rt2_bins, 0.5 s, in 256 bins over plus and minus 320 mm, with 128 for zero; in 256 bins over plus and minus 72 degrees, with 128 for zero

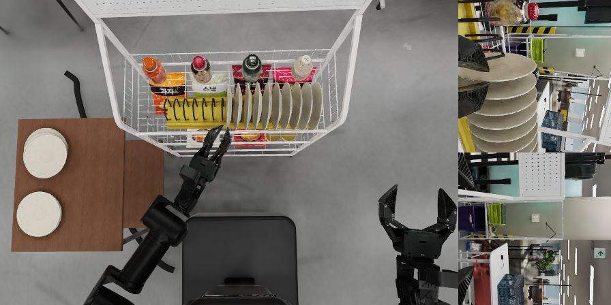R 319 -410 365, 100 -10 -1, -10 -100 0, 94. L 482 41 113, 88 -44 -18, -42 -90 12, 14. Camera 313 -10 1097, 10 3 -99, -1 -100 -4

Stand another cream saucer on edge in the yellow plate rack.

0 128 128 128 128 128 128 0 104 139 150 128 128 128 215
